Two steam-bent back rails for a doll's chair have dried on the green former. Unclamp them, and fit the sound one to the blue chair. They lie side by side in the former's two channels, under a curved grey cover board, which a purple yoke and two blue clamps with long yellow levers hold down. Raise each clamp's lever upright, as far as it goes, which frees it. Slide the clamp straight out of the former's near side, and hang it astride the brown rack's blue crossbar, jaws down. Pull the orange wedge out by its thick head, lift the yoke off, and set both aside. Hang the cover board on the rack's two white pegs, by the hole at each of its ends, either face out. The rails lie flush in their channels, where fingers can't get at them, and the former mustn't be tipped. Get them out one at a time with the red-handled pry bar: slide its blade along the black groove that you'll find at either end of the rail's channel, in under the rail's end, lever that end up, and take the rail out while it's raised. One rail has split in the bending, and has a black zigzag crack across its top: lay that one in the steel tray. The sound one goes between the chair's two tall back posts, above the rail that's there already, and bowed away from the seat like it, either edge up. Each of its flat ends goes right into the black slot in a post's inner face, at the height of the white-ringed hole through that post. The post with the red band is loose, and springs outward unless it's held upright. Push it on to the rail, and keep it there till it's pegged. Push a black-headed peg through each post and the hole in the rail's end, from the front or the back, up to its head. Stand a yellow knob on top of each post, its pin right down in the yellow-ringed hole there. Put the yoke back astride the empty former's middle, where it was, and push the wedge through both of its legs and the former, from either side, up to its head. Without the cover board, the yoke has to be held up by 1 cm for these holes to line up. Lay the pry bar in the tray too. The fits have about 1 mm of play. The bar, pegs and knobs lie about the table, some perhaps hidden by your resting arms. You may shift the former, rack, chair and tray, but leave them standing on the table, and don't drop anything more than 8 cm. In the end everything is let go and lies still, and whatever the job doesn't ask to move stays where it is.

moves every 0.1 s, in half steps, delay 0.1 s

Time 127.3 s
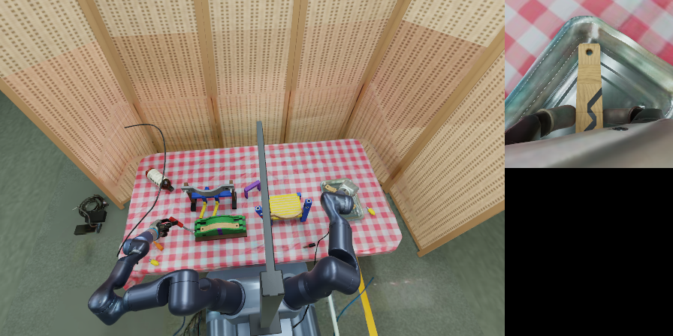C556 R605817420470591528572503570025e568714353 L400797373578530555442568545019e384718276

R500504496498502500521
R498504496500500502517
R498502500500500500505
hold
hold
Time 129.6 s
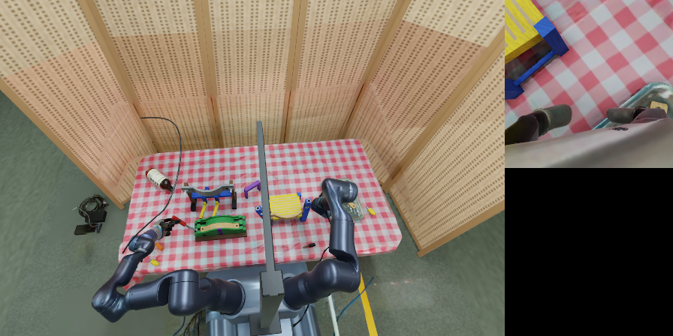C556 R577800410461590517552506585036e565691353 L402798374575530559441570540019e385721277

R460472496502490500500 L502500496500492500490
R450464493500488502500 L503500492500486500490
R438456496502486504500 L505500488502486502490
R462470500502490502500 L503500494502492502490
R462472498500490502500 L503500494502492502490
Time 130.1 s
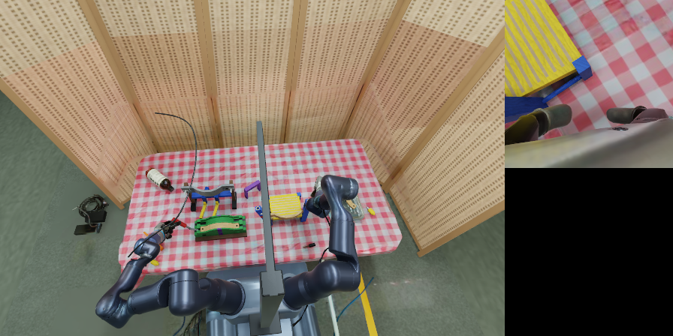C556 R565792409458590514542506590036e562683351 L403799372569530566437570534019e387726273

R450464495500490504500 L503500490500486500490
R438456496499488506500 L505500488500484500490
R460470498500492504500 L503500494502490502490
R462472498502492504500 L503500492502490502490
R450468493500490504500 L503500490500486500490
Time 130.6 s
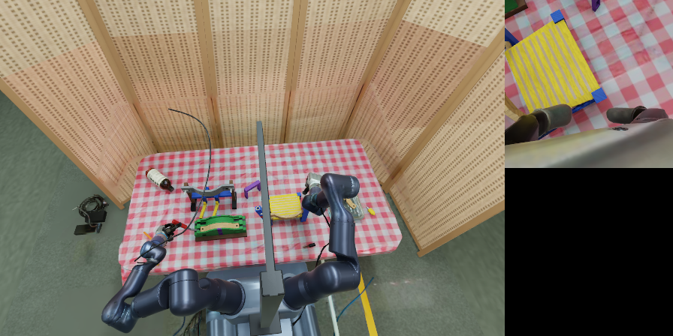C556 R554784408454588509534508594036e560676348 L403799370561530573433569528019e390731270

R436458496500488504500 L505500488500484500490
R458472498502492504500 L503500492500490502490
R460474496502492504500 L503500494500492502490
R450470493500492504500 L503502490500486500490
R434460495501490506500 L507502489500484500490
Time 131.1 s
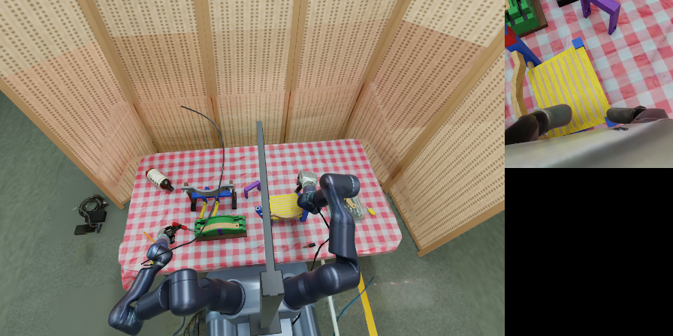C556 R542777406451587506526509596036e557670345 L404799368553531579430568520019e393736268

R456476496499492506500 L507502493500490500490
R458478494499492506500 L509500495500494502490
R447474491499492506500 L513502495500494502490
R431468489501490506500 L517502496500494500490
R454480493502494504500 L514502497
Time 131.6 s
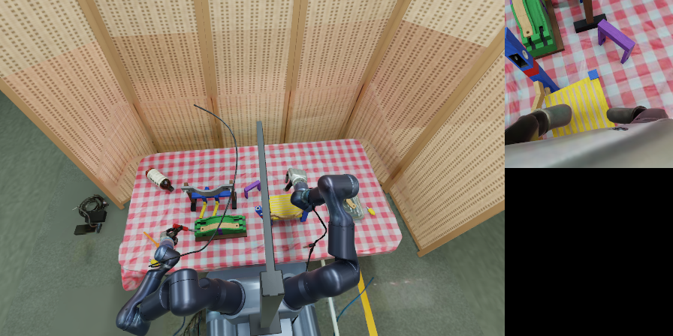C556 R528770404446584502518509598036e554665341 L406799367545531584428568514019e397740268

R455486491501494506500 L516502500
R445486486499492506500 L520502500500500496490
R429482483501488508500 L524504500
R455488489501494506500 L516502502
R455494487501494506500 L506504501501502490490
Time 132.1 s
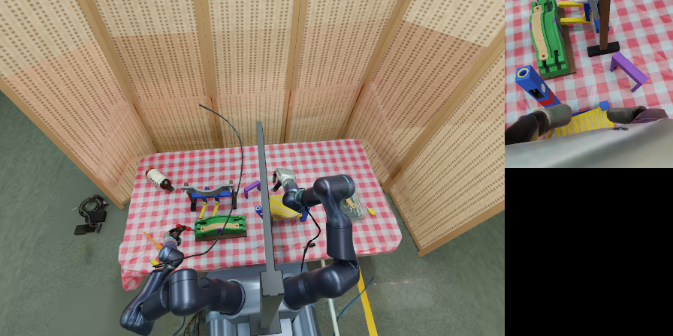C556 R514765402441581498510509599036e550663340 L409799367545530584428569513019e398742268

R441496482501494506500 L500506500502502484490
R428498477501490508500 L490504497502498482490
R455498485499494506500 L492502497501498488490
R457504486502494504500 L492502499501500486490e485478492
R444510480503494506500 L494504499502500482490e483472492
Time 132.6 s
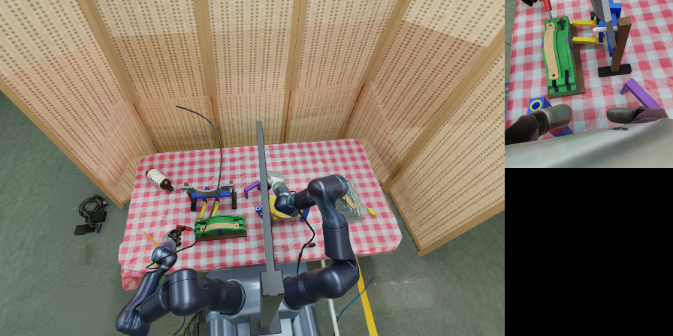C556 R501765398437578496504509600036e546664340 L409800366549524584437577515019e396739266

R431516471501492508500 L490504499502498480490
R458510482502496504500 L494502499501500486490
R460512482502496504500 L494502499501500486490
R450520477503496508500 L494502499502500482490
R437528468503492508500 L494504499502498480490
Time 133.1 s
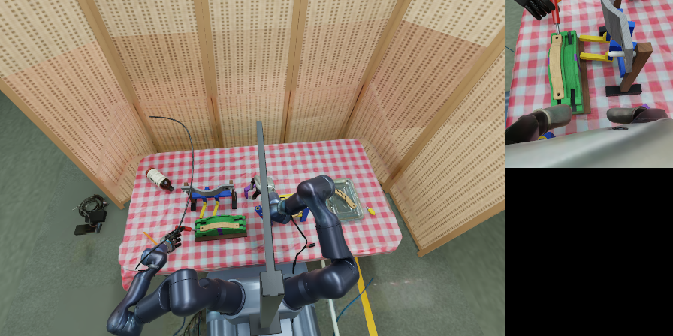C556 R488768392433574494500507600036e539669342 L408801366552516584449585516019e393734264

R462518480502494504500 L496502500501498486490
R464522480502496504500 L498502500501498486490
R454530477503498506500 L496504500502500482490
R443540464501494506500 L496504502502498478490
R464524478 L498502502502498484490
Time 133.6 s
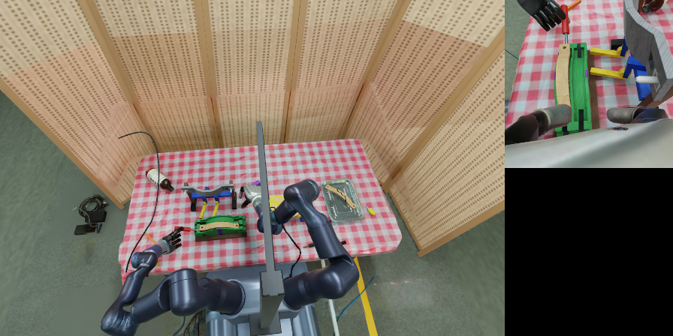C556 R476775386429570493495505600036e530678344 L406802366554507584462591517019e391730265

R468526479502498504500 L500502502501498486490
R458534476503498506500 L500500502501500486490
R449546463503496506500 L500502502502498484490
R468528477 L500500502501498488490
R472530475502498504500 L502500502501498494490
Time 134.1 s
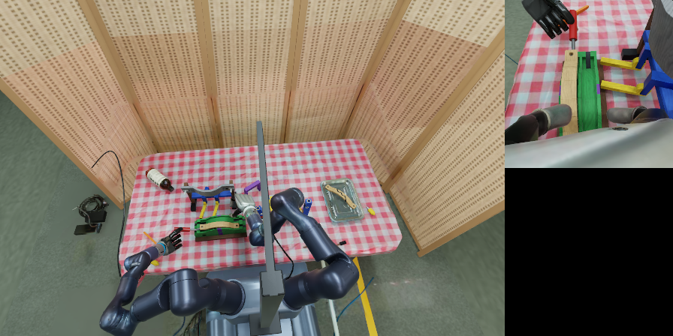C556 R465783379426567492492503600036e521690344 L406803366554500584473595518019e390729266

R466534479503498506500 L504498502
R465542468 L504498502
R472530477502498504500 L504498502
R483518486
R487516489
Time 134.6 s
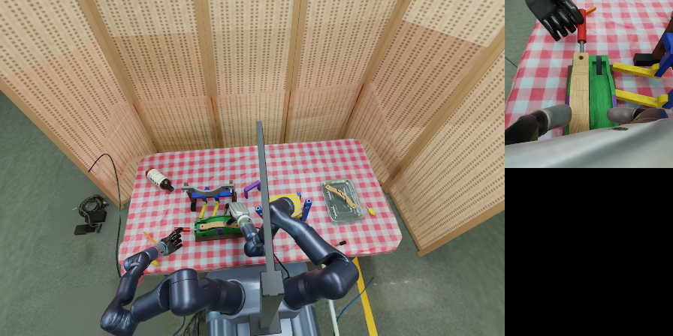C556 R458791373424564492491501600036e515700341 L406803366553499585474595518019e390730266

R487514491
R487516489502498502500
R491514493
R492510495
R494508495
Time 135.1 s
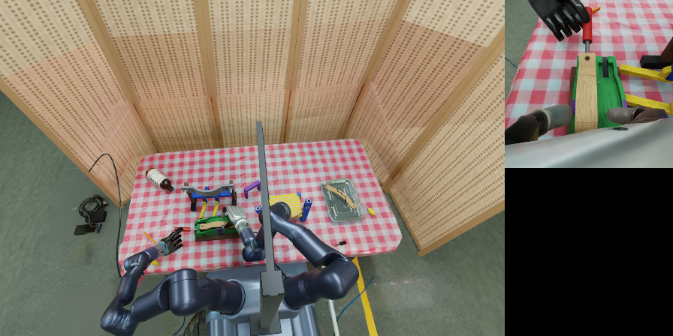C556 R455795371423563492490500599036e512705339 L406803366553499585474595518019e390730266

R492508495
R493510493
R494508495
R498504498
hold
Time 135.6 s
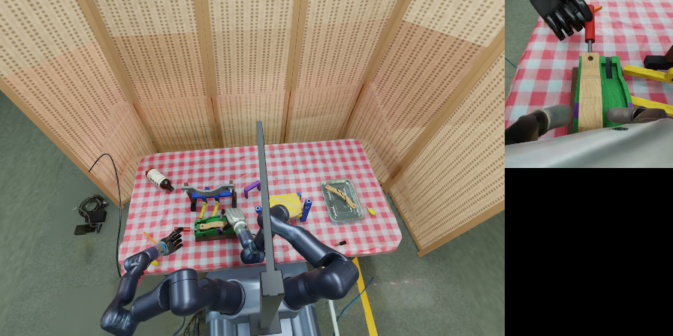C556 R454797370423563492490500599036e511708338 L406803366553498585474595518019e390730266

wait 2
R490508499502500504500
R478516498503500506500
R476522496
R478518496
R486510497500498500461
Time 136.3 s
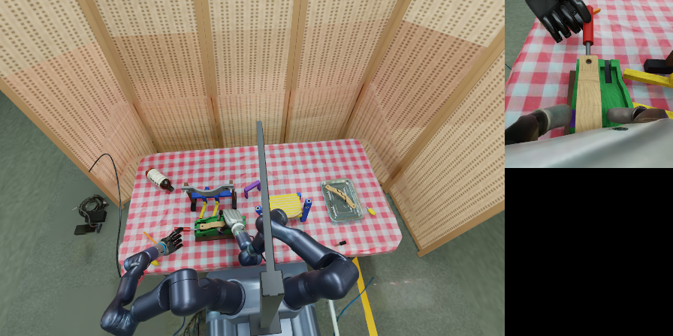C556 R450799370421561494490498599036e510712337 L406803366553498585474595518019e390730266

R496504498500498500461
R500500500500500500479
R502502500500500500479
R502502500500500500479
R502488500
R502476500
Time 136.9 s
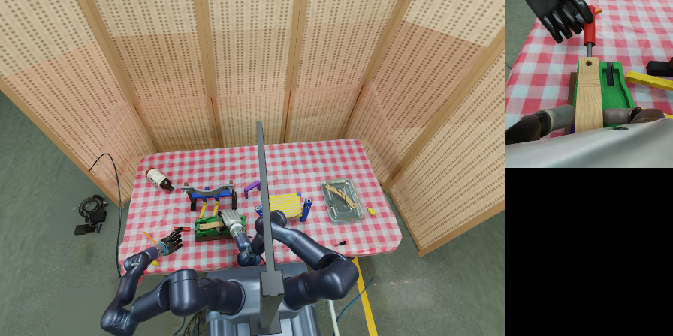C556 R449800369421561493489498599025e510712336 L406803366553498585474595518019e390730266

R500468502
R498468502
R498480502
R498492502
hold
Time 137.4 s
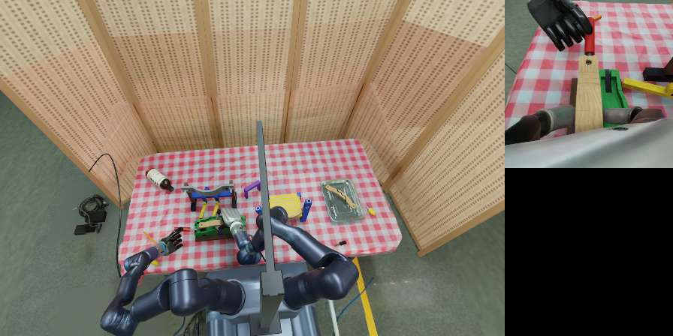C556 R449795369421561493489498599025e511707338 L406803366553498585474595518019e390730266

hold
R505480513493506507490
R508462523484514515490
R515446536480520520490
R517442536478522524490
R519442536478524524490
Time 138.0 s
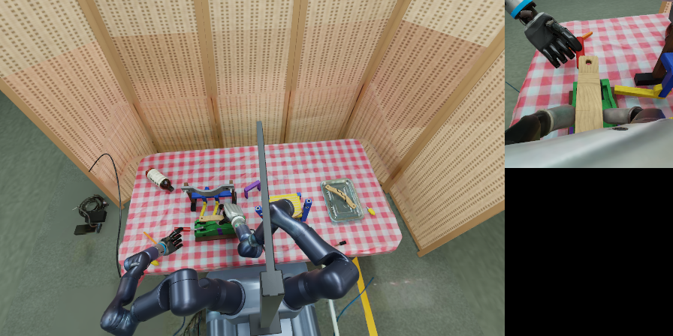C556 R451787373414551495499508600025e517702342 L406803366553498585474595518019e390730266

R519442534478526524490
R521444530478526524490
R523446530479526524490
R523450528480526522490
R523452526480528522490
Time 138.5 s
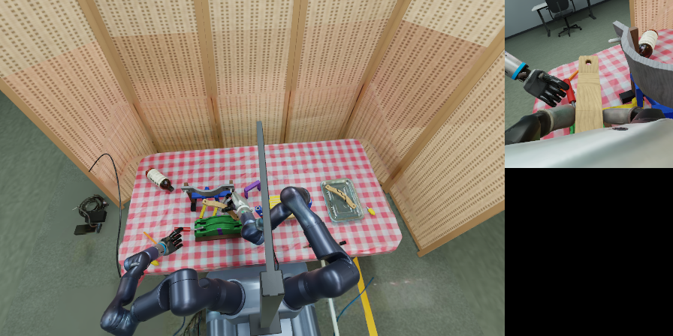C556 R455773381406532507517529594025e529693349 L406803366553498585474595518019e390730266

R526454525481528524490
R528456523482528522490
R530458521484530522490
R530458521484530522490
R532466517484530520490
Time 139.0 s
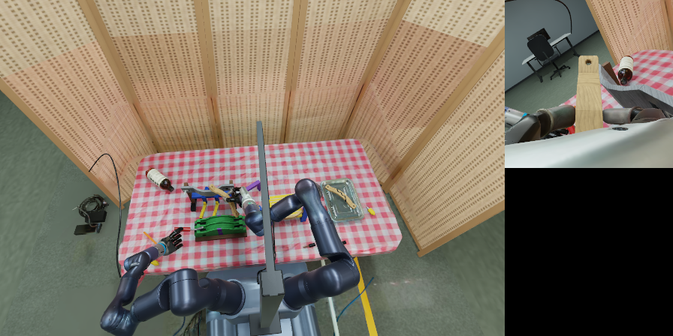C556 R461761386405515527531549582025e538688351 L406803366553498585474595518019e390730266

R534464518486532523490
R535470512486530521490
R537472514486530521490
R537476512486532521490
R539478510488532521490
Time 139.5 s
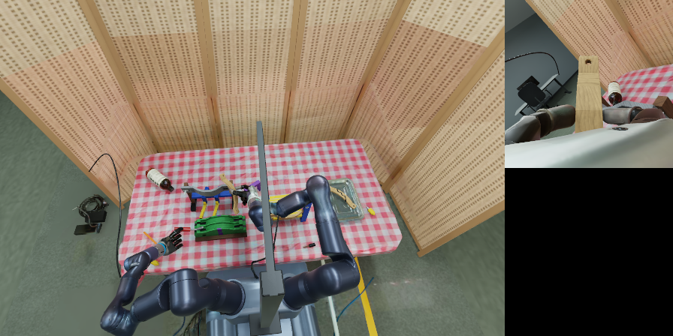C556 R470753390414502551540565564025e545686352 L406803366553498585474595518019e390730266

R540482506490530521490
R542484504490532519490
R542488502490532519490
R542490500490532519490
R544494498490532519490
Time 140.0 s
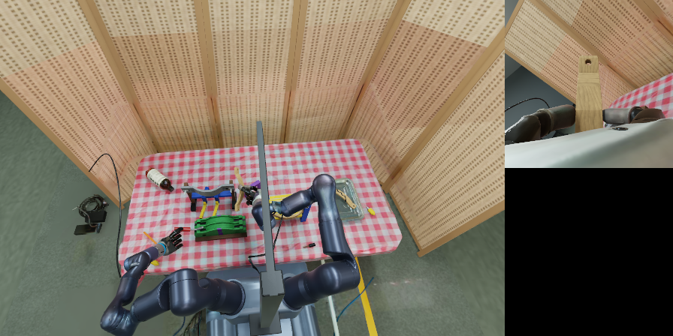C556 R480748391433493574542579545025e548687352 L406803366553498585474595518019e390730266

R544494498490532519490
R547500497492532519490
R547502495494534520490
R547508489492532517490
R546508486492532519490
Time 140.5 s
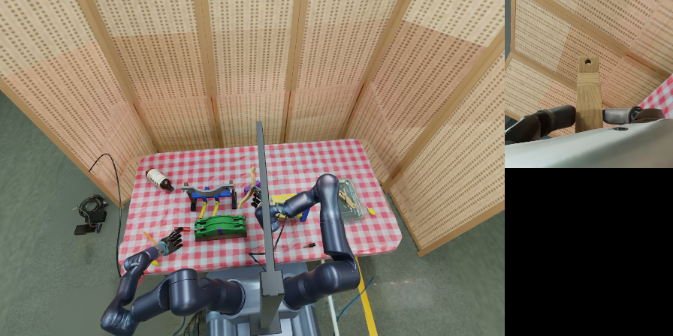C556 R491748390460489591537589527025e550689353 L406803366553498585474595518019e390730266

R548512487494534520490
R546514484494532518490
R548518481494532518490
R548520481494534518490
R546524479494532518490
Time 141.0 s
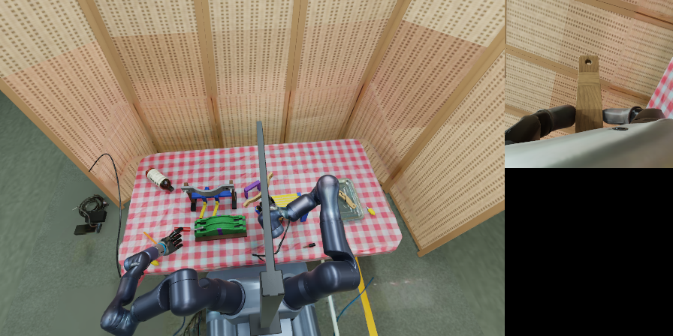C556 R504751387492490599526596512025e551693354 L406803366553498585474595518019e390730266

R547524477496532518490
R547526475496532516490
R545528476496534518490
R543532474498534518490
R543532472498532518490
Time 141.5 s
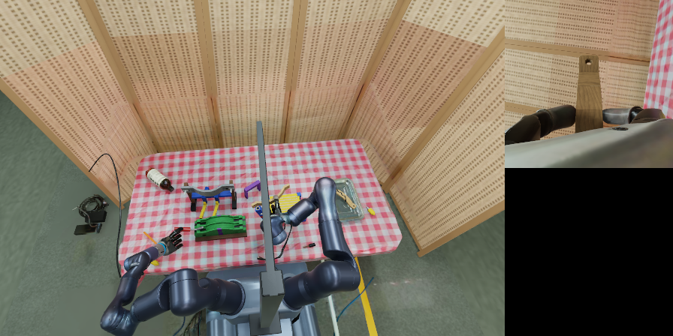C556 R516757381524495597511599503025e551700355 L406803366553498585474595518019e390730266

R543536470498532516490
R543536470498534516490e496520500
R534542477499528514490e500516500
R525540488499520510490
R521536492499516508490
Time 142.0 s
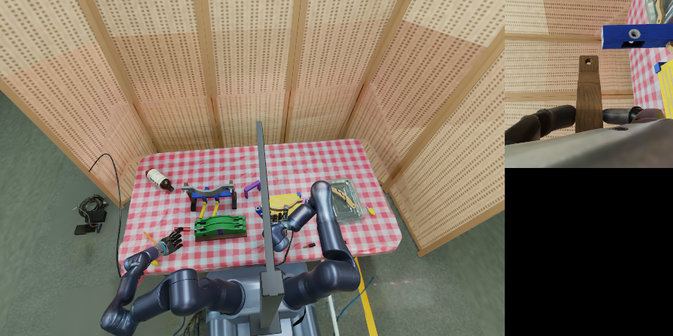C556 R526767374551501586497600500025e550707355 L406803366553498585474595518019e390730266

R513520495499510506490
R504518504
R501518510
R501518510
R501516508
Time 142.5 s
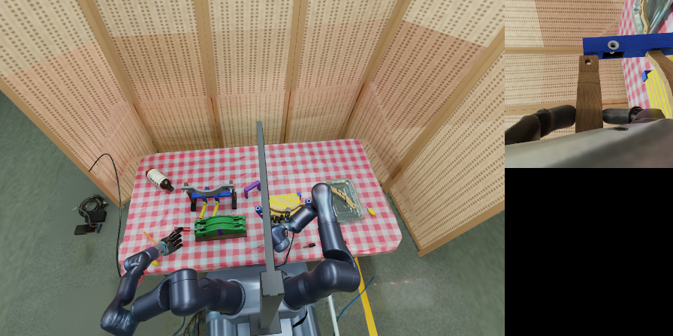C556 R528772375556503583494600500025e552711355 L406803366553498585474595518019e390730266

R501514508
R501514508
R501514508
R501512506
R500506504
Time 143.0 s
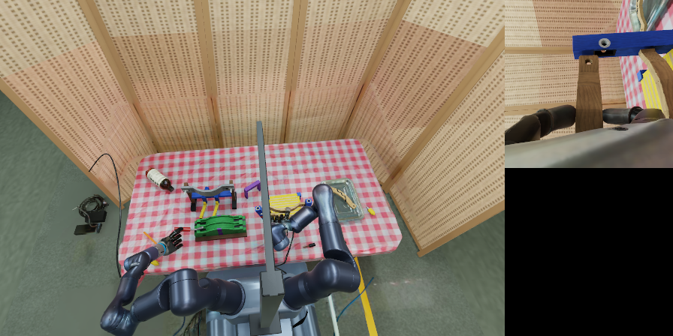C556 R529775377556503583494600500025e554712355 L406803366553498585474595518019e390730266

hold
hold
hold
R502512500
R502522502
R504526502498498500490
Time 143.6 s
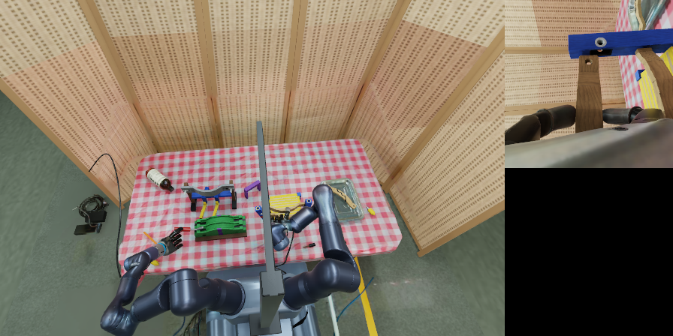C556 R529777377556503583494600500025e554713354 L406803366553498585474595518019e390730266

R504524502
R510516501500500498490
R510508501
R512504501500500496490
R514504501501500494490
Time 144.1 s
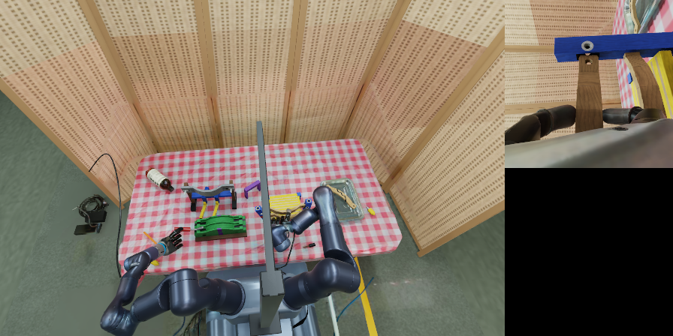C556 R530781377555503583495600500025e556716354 L406803366553498585474595518019e390730266

R516504504501500494490
R516506504501500494490
R514504501
R516502502
R516502502
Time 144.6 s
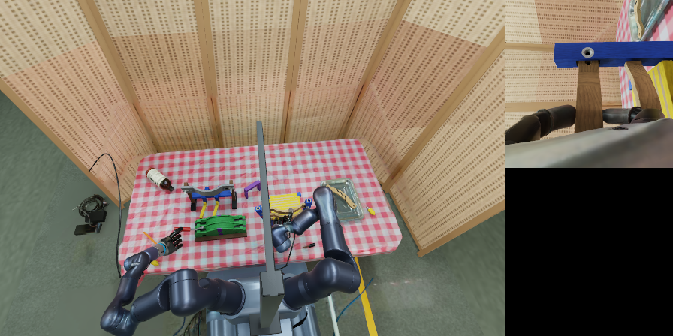C556 R533782378555500584499600500025e557716354 L406803366553498585474595518019e390730266

R514502501
R506502499
hold
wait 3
L482486498497500506490
L464470496497500514490
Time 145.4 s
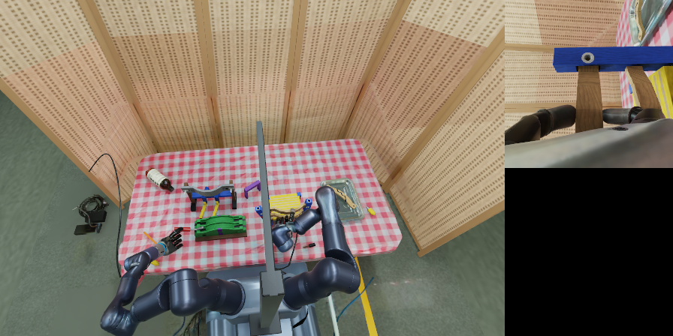C556 R535782378555500584499600500025e558716354 L406803366553499585474595517019e390729266

L485466492492500503490
L518474484483498486490
L542480482479494474490
L550482487479494472490
L556486487477492474490
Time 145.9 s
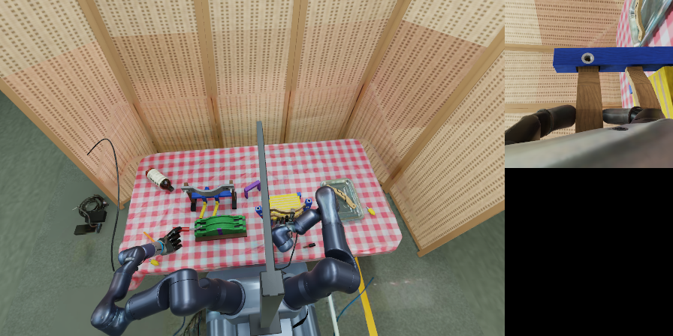C556 R535782378555500584499600500025e558716354 L408796363550505586483598505019e387722268

L557488490475492473490
L561492488474492475490
L559494490474490475490
L561496490474492477490
L561500492472490477490
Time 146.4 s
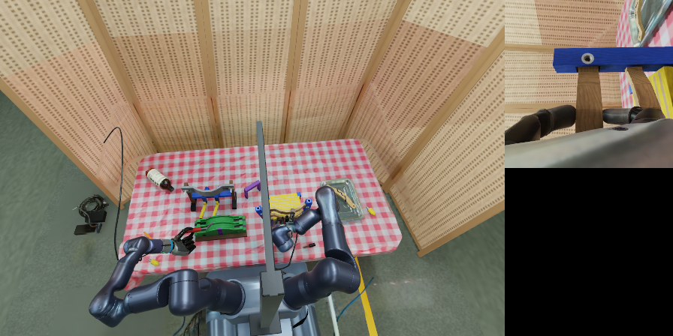C556 R535782378555500584499600500025e558716354 L422794361543513589507598482019e384720274

L563502492472490479490
L563504492472488479490
L567506493472488479490
L567508493472488479490
L565512492472488481490
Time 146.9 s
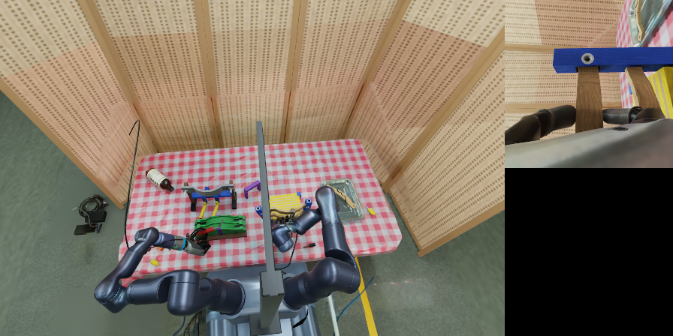C556 R535782378555500584499600500025e558716354 L438795360535529589529587460019e384721284

L563514492472486481490
L563516492472486481490
L563518492470488481490
L561522490470488483490
L561522490470486483490
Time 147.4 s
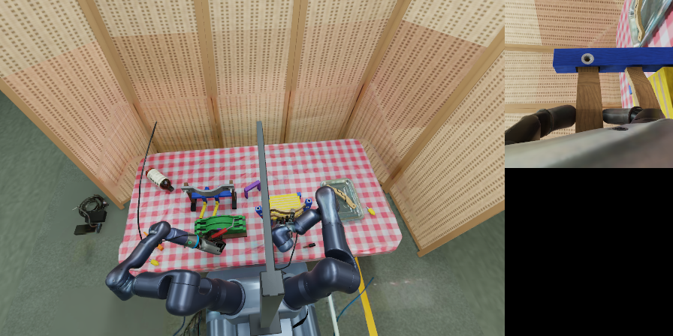C556 R535782378555500584499600500025e558716354 L453799359529546584549568445019e387727293

L560524488470486483490
L558526488470486483490
L556528485470488483490
L554530485470488483490
L552532483468488483490
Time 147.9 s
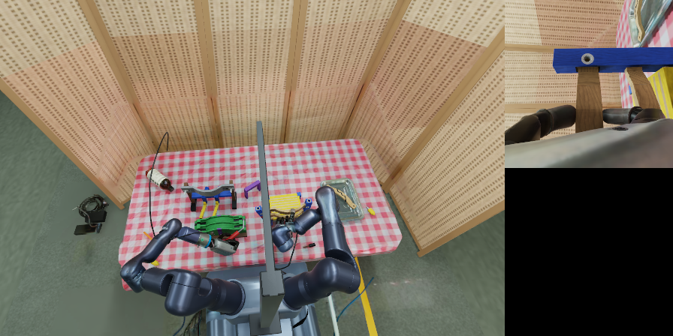C556 R535782378555500584499600500025e558716354 L467805356527564572565543438019e394735300

L550534481468488483490
L546536481468488483490
L540534480470488483490
L526522484481492488490
L520520486483496490490
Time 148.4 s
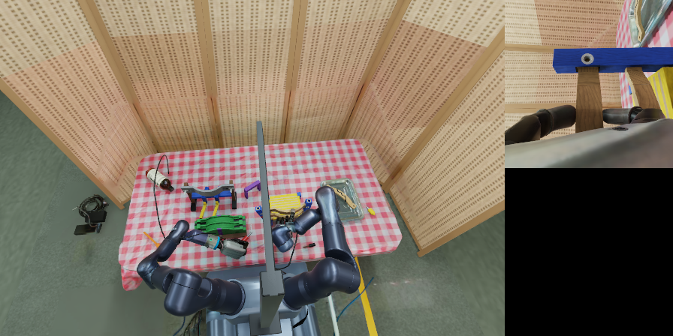C556 R535782378555500584499600500025e558716354 L477814352530577557576516438019e402744305

L517524488483496490490
L517522488485496490490
L513514491489496493490
L509512495492498495490
L506512499
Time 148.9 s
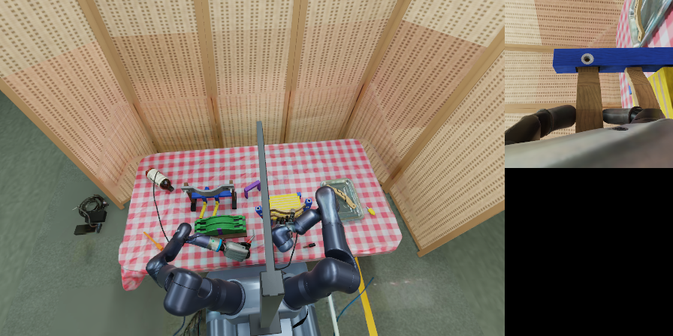C556 R535782378555500584499600500025e558716354 L480819350533581548579503439019e408748307

L502512498
L502510498498498500490
L502510498
L502512498498500498490
L500510498
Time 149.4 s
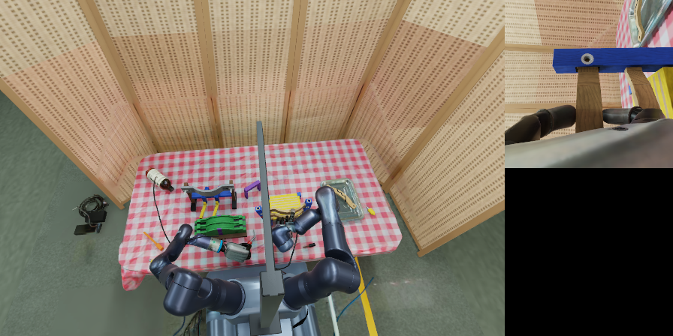C556 R535782378555500584499600500025e558716354 L481822349534581547580502440019e410749308

L504502500498500498520
L502500500498500500520
L500500500500500500515
L500500500500500500505
hold
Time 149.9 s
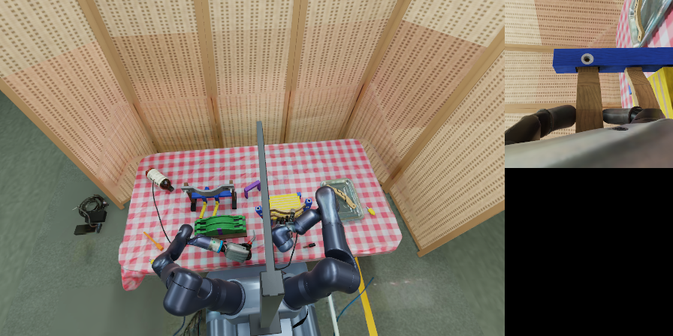C556 R535782378555500584499600500025e558716354 L481823349534582547580501440029e411749309

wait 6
L493476489
L488454479498498500500
L502440500490486497515
L526438525480476494515
L538422544479472490509
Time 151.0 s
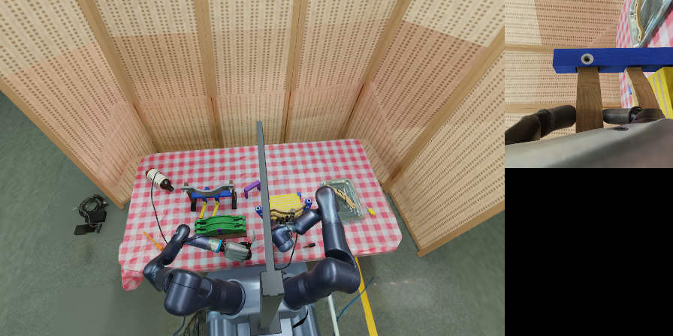C556 R535782378555500584499600500025e558716354 L482814348532585542584495446037e405747304

L536416546477472492500
L532408545477472494500
L530402545477474494500
L525398549476476496500
L523398551476476498500
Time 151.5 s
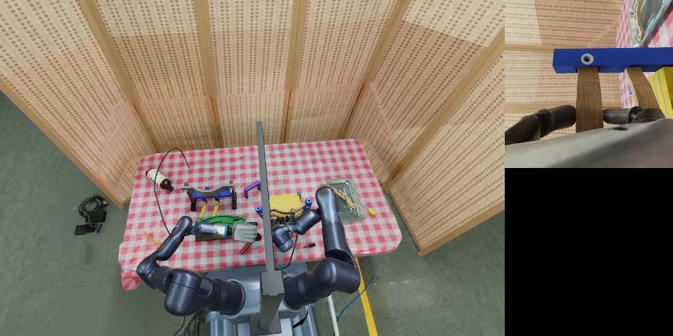C556 R535782378555500584499600500025e558716354 L491792358529592527594479472040e401742305

L521406552478474500500
L519412554478474502500
L514434558478476504500
L512450561477476506500
L506478545483482506500
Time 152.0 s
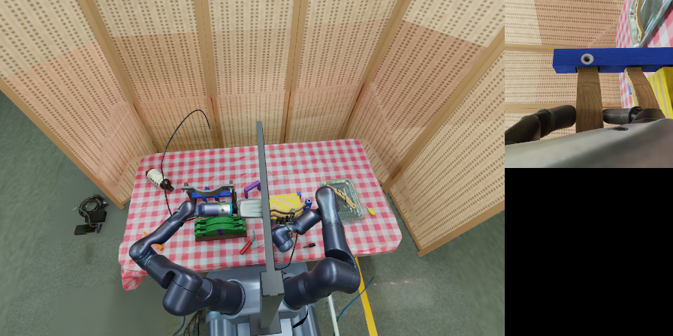C556 R535782378555500584499600500025e558716354 L495771371524597509597476501040e398729316

L501496526493492505500
L501508512496496504500
L501504512496496504500
L501504512496496504500
L501504514498496502500
